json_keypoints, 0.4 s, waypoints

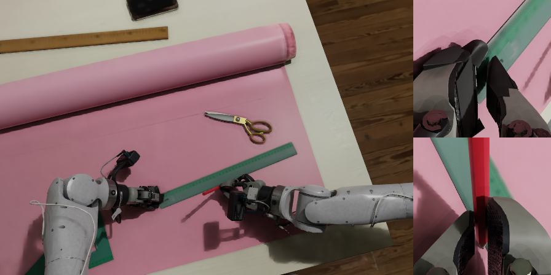R 433 48 38, 52 74 -43, 85 -39 36, 7. L 461 222 13, -18 -72 -67, -19 -65 74, 0. Camera 284 147 1100, 27 -9 -96, -30 -95 0
{"right": {"points": [370.5, -40.6, 90.2, 421.7, 53.0, 33.6, 444.7, 42.4, 43.4]}, "left": {"points": [483.3, 308.2, 93.2, 459.5, 215.6, 20.0, 463.2, 228.5, 5.2]}}

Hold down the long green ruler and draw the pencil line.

{"right": {"points": [370.5, -51.1, 88.6, 424.7, 40.9, 32.8, 441.7, 33.1, 40.1]}, "left": {"points": [480.3, 309.6, 87.3, 455.3, 218.1, 13.0, 458.9, 231.2, -1.6]}}
